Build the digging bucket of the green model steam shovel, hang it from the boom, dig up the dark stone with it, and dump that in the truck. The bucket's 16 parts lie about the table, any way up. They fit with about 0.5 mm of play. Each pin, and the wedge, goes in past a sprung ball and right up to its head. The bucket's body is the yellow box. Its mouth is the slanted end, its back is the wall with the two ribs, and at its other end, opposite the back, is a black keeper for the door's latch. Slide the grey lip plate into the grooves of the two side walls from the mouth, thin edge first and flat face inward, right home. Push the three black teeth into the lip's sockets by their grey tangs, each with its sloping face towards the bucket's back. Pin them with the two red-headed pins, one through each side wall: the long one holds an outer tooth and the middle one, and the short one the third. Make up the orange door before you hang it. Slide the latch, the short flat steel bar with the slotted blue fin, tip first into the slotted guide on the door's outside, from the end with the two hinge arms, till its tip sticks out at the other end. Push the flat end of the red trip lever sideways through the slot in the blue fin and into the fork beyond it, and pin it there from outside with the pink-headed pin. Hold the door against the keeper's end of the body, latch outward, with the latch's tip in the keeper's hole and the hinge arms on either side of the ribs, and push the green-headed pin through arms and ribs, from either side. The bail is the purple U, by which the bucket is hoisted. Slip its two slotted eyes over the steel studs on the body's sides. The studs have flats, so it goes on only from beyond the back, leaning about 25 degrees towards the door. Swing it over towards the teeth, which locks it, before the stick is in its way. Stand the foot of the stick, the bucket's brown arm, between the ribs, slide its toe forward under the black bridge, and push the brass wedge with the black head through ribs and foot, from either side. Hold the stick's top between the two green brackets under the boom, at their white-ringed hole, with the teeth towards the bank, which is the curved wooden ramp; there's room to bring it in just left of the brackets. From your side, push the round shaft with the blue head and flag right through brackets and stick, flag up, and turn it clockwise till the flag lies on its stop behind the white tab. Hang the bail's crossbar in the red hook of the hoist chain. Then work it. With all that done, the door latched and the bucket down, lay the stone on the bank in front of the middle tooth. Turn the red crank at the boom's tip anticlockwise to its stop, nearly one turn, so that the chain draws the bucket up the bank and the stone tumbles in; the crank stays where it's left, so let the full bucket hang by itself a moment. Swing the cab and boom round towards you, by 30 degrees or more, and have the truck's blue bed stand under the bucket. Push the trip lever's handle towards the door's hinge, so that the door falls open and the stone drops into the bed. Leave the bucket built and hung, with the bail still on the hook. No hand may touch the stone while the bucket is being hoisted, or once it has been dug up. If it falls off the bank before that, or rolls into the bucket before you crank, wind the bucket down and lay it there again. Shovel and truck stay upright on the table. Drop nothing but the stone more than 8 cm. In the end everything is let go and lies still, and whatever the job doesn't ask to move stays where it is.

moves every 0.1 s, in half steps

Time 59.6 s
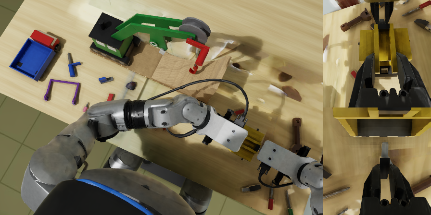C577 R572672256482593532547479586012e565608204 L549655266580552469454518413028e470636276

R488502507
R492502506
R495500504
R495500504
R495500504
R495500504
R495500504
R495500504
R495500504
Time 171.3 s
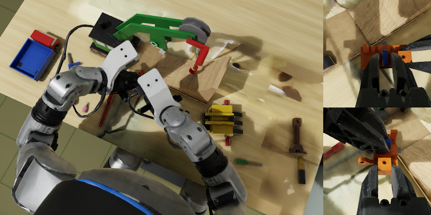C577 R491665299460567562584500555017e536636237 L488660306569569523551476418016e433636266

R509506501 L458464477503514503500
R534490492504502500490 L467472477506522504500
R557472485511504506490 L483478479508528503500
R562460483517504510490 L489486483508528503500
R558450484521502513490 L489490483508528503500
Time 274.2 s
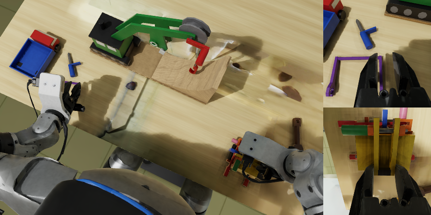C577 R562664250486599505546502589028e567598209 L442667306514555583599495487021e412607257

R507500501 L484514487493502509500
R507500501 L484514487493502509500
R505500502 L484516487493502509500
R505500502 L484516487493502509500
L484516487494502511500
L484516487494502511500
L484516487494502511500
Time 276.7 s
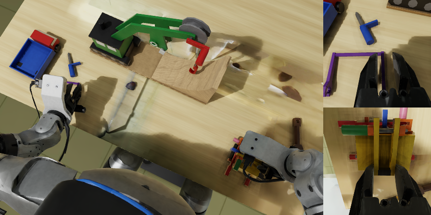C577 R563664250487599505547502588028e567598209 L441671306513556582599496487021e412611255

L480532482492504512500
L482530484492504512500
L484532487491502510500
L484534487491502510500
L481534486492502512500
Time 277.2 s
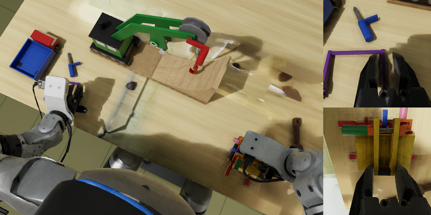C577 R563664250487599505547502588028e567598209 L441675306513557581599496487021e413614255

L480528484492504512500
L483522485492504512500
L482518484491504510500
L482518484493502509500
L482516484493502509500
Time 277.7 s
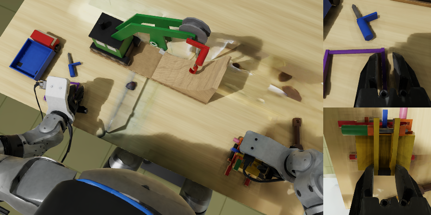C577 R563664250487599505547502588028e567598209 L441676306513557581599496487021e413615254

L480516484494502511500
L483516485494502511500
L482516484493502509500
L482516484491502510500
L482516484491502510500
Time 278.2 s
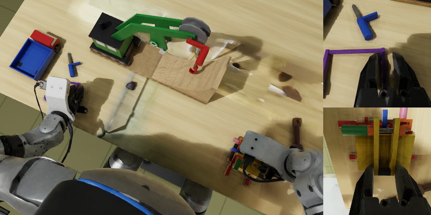C577 R563664250487599505547502588028e567598209 L441676306513557581599497487021e413616254

L480516484491502510500
L482516484491502510500
L482516484493502509500
L482516484493502509500
L482516484493502509500
L480516484491502510500
L480516484491502510500
L480516484491502510500
L482516484491502510500
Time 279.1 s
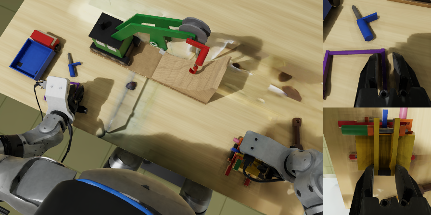C577 R563664250487599505547501588028e567598209 L441676306514557581599497486021e413615254

L482516484491502510500
L482516484493502509500
L482516484493502509500
L480516484493500509500
L480518484491500510500
L480516484491500510500
L480518482491502510500
L479518481491502510500
L480518482493502509500
L480518482493500509500
L480518482493500509500
L480518482491502510500
L480516482491502510500
L480516482491502510500
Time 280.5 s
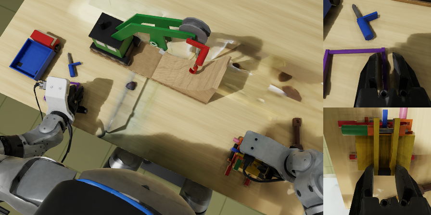C577 R563664250487599505547501588028e567598209 L441676306514557581599496486021e413616254

L480516482491500510500
L482516484491502510500
L482516484491502510500
L480516484491502510500
L480518482491502510500
L480518482491500510500
L482516482491502510500
L480518482491500510500
L482518482493502509500
L482518484493502509500
L480518482491500510500
L482516482491502510500
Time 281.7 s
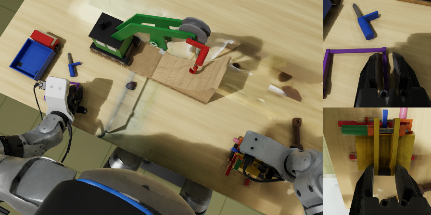C577 R563664250487599505547501588028e567598209 L441676306513557581599496486021e413616254

L482516484491502510500
L482516484491502510500
L482516482491502510500
L482516484493502509500
L482516484493502509500
L482516484493500509500
L480516484492502512500
L482516484491502510500
L482516484491502510500
L482516484493502509479
L482516484493502509479
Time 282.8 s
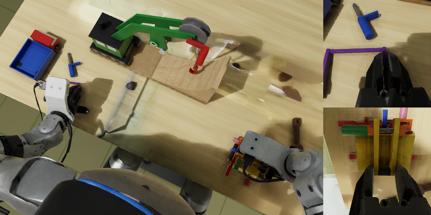C577 R563664250487599505547501588028e567598209 L441676306513557581599497487006e413616254

L482516484493502509492
L482516484491502510500
L482516484491502510500
L486514486492502508500
L488514486494502507496
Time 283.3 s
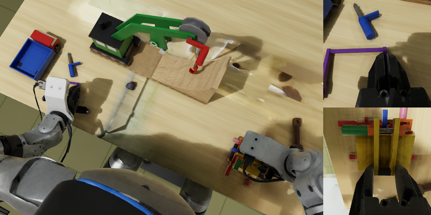C577 R563664250487599505547501588028e567598209 L441676306513557581599497486004e413615254

L488512486494500507496
L486512488494500507496
L488512488494502507496
L488512488494502507496
L488512486494502507496
L488512488494500507496
L488512488494500507496
L488512488494502507496
L488514486492502508496
L488512488494502507496
L488512488494502507496
L488512488494502507496
L488512488494502507496
L488512488494502507496
L488512488494500507496
L489512489494500507496
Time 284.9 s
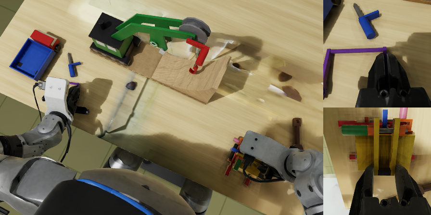C577 R563664250487599505547501588028e567598209 L440676306513557581599498486004e413615254

L491512489494500507496
L492510490493500505496
L492510490493500505496
L492510490495500504496
L494510490495500504496
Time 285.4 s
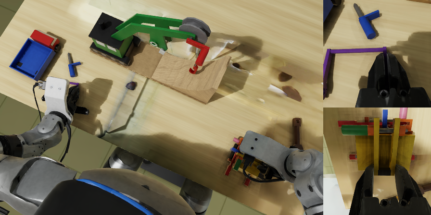C577 R563664250487599505547501588028e567598209 L440676306513557581599499485004e413614255

L492510490495500504496
L492512490495498504496
L492510490495498504496
R504480498500500500514 L499482487494502500496
R505460496500500500511 L507452486493506499496
R493450505507496506507 L539438484491514484496
R475452513510492513500 L570438486491520469496
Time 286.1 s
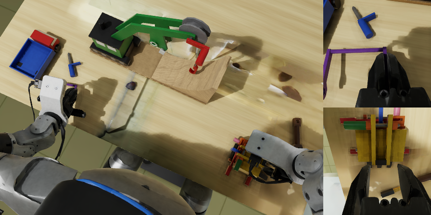C577 R564657251487599508546499589038e567595208 L442670303519561577598496479004e412606257

R455468527519486520500 L581448481489526463496
R444478537524482522500 L578452478490526465496
R453490528520484518500 L555466486492518475496
R450494532521484519500 L554468484492518475496
R445494534524482522500 L560464482491520473496
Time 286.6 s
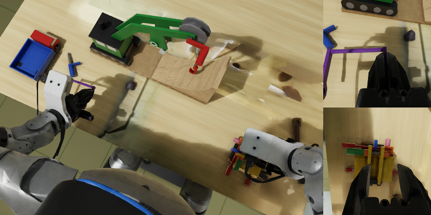C577 R555654258473594520536490593038e567595207 L456661299545560567589474463004e414598262

R453496528519486520500 L548470484493516477496
R453494528521486519500 L551470483492518475496
R446496531524484522500 L558470478488522472496
R455498523518488518500 L546476481492518480496
R451498523521486519500 L550478475491518478496
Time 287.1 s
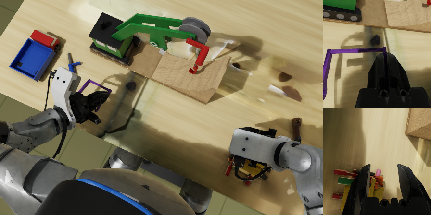C577 R544653265458585531527479594038e567599209 L467655295564553555577456453004e416595265

R443500524524484522500 L559476469489522474496
R428504524531478526500 L572474459489528468496
R427504522532478525500e493558505 L574478454486530467496
R426510514532478525500e489562505 L573484448486532467496
R426508514532478525500 L571486442487536469496
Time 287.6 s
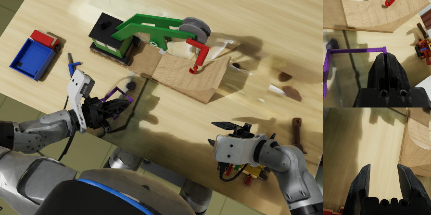C577 R529655270438567540519463591038e565610210 L482650287585538537553436445004e414602262

R427510511533476523500 L567494437487534469496
R422514506532476525500 L564500436488534470496
R426518500529478523500 L561502438488532472496
R436514498524482520500 L550504444489530479496
R449512497520484516500 L541504453490524482496
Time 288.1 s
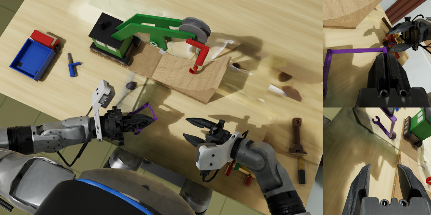C577 R514657274422546543513445583038e561621213 L496649277597519515524423441004e415617259

R467508494511490511500 L524504468494514490496
R482506492505494507500 L520502474494512492496
R490504491 L519500477496512491496
R491502493 L521498478496512491496
R491502493 L518498480497510493496
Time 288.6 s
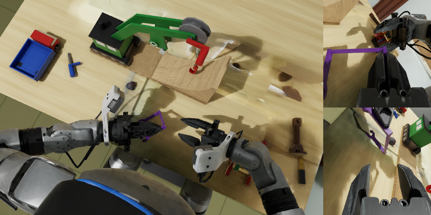C577 R512658274420543542512442581038e560623215 L501650272599512506513419442004e417623258

R491500493 L515498483497508493496
R491502493 L515496483497508493496
R491500493 L515496485497508493496
R491500495 L515496483497508493496
R491500495 L510498487498506494496
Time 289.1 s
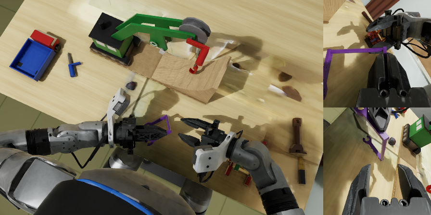C577 R512658274420543542512442581038e560623215 L503650269600507502507418443005e419626258

R491502493 L505498491
R491500493 L503496497
R491500493 L503496497
R489500494 L503496497
R491500495 L503496497
R491500493 L503494497
R491500493 L503494497
R491500495 L503494497
R489500494 L503494497
R491500493 L503494497
R489500494 L503496497
R489500494 L501496497
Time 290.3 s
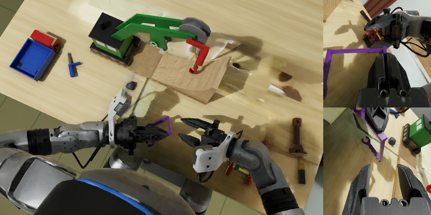C577 R512658274420543542512442581038e560623215 L504650269600507500505418443005e420627259

R491500493
R491500493
R491500495
R491500493
R491500493
R489500494
R489500494
R491500493
R491500493
R489500494
R491500493
R491500493
R491500493
R476502495498498505484
R465502495499496509484
R470502495500496506491
R476506499
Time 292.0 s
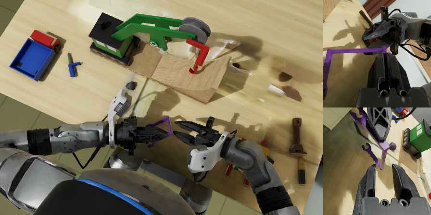C577 R508658274418540541512442580022e559625215 L504649269600506500505418443005e420627259

R477508503
R476508504
R486506502
R486504502
R484504502
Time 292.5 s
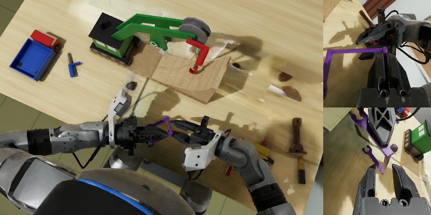C577 R505660275418540541512442581022e558627216 L504649269600506500505418443005e420627259

R480506504
R482506503
R486504504
R492502501
R493500499
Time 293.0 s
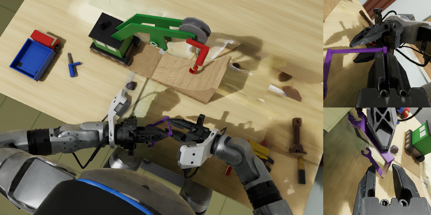C577 R503661276418540541512442581022e557628218 L504649269600506500505418443005e420627259

R495498498
R493498499
R492498497
R492498497
R492498497
R492498497
R492498497
R495498498
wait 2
R501498502
R503498503502500499500
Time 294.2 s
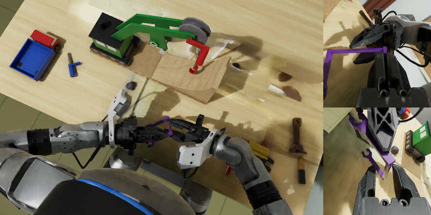C577 R503661276418540541512442581022e557628218 L504649269600506500505418443005e420627259

R503498503
R503500503
R503500503
hold
hold
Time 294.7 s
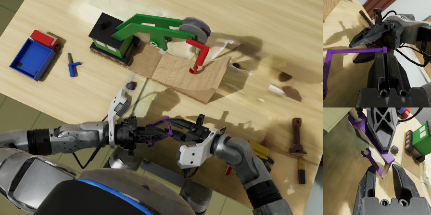C577 R503661276418540541512442581022e557628218 L504649269600506500505418443005e420627259

hold
R503500501500502500477
R503500501500502500477
R503500501500502500490
R502500499500500500495
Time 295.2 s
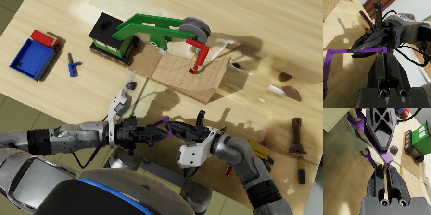C577 R503660276418540541512442580005e557628218 L504649269600506500505418443005e419626259

R502500499500500500495
R502500499500500500495
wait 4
L490496506500500500514
L479492511500500500511
L474490515500500500507
L485488511
L489488511
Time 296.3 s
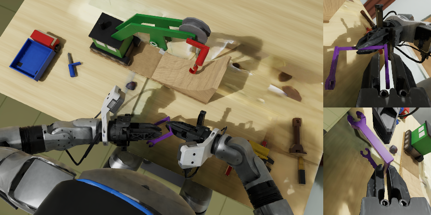C577 R504660276418540542512441580005e557628218 L500648270600507499505418443015e418623259

L490490508
L487490510
L487490510
L487490510
L489492509
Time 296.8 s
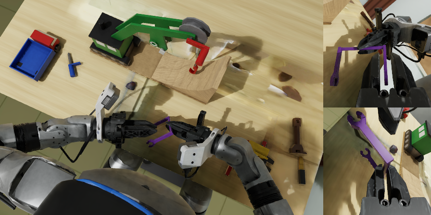C577 R504660276418540542512442580005e557627218 L497647272600507499505418443015e416620260

L492494508
L498496505
L499498503
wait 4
R520484500504498483495
R539468501507494469495
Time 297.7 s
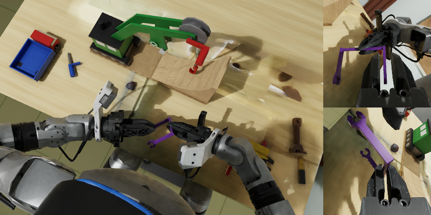C577 R506660276420544541508441580005e558626217 L497646272600506500505418443015e416619260

R551454503511492459495
R552448504511490459495
R553450502510490457495
R555450503510492457495
R555452503510492457495
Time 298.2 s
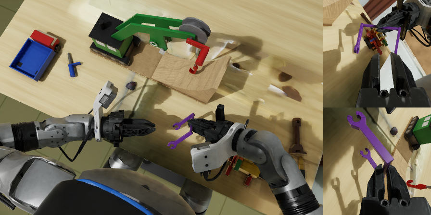C577 R519650276435566539482438576005e565613217 L497646272600506500505418443015e416619260

R555452503510492457495
R555458501510492457495
R556464498510492457495
R557476496512492456495
R558482493513490453495
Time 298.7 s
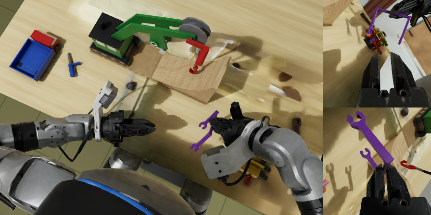C577 R531643274456581539458443571005e567603215 L497646272600506500505418443015e417619260

R554492490513490458495 L529508497507506506500
R548494491512492460495 L558516493515512511500
R543498493510494468495 L568522487519516514500
R542502491509494466495 L568530480521516519500
R543508489509494466495 L571534483522516521500
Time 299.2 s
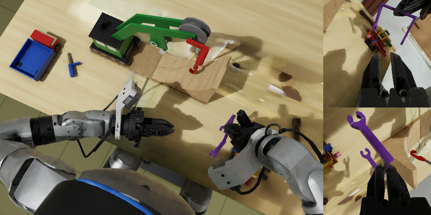C577 R540643271474588541440453565005e567598211 L509648272599512493505425434015e423627265

R541506489510494468495 L567530485521516519500
R541508489510494468495 L567534485522516521500
R541510489511494465495 L570534486522516521500
R538512488510494468495 L568530487521516519500
R541510489510494468495 L566534487522516521500
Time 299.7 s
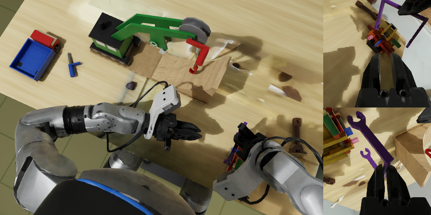C577 R547646267491590543428464559005e566594207 L525652269595526484504437422015e438635272

R544510490509494466495 L567532489524514520500
R542508491510496468495 L565530490523514519500
R529504497510498476495 L540524496514508514500
R527502497507498480495 L532520498511506511500
R524504496508498482495 L532514499512506508500
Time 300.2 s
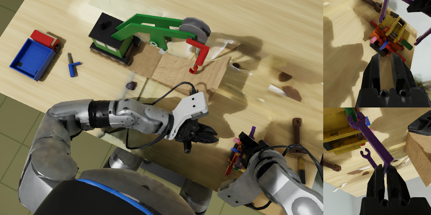C577 R552648265504588547420474555005e565592204 L536657267591537480503447415015e450636277

R526504495506498482495 L538508497514508507500
R523504497506498482495 L530508500512506508500
R520500500505498485495 L526506500509506507500
R521502498504500488495 L523504499509506505500
R521500498504500488495 L522504500508504503500
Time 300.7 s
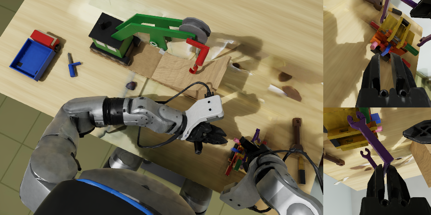C577 R555649263510587549418480553005e565591202 L541658267588543479502452412015e457636278

R519502499504500488495 L522502500508504503500
R517500499504498488495 L522500500510504502500
R517500499502500490495 L518498501509504501500
R514498498501500493495 L512498502506502500500
R512498502 L510494502
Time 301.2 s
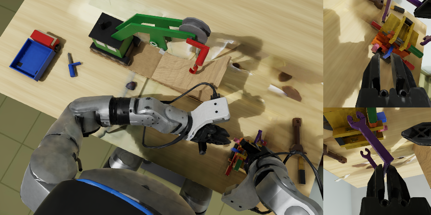C577 R556649263513586550417483552005e565591202 L543660267587545479502455411015e460635279

R512498502e500506496 L509492501
R510498502 L509492501
R513494505504500494495 L507492501
R511494506504500494495 L507492501
R512496504 L507490501
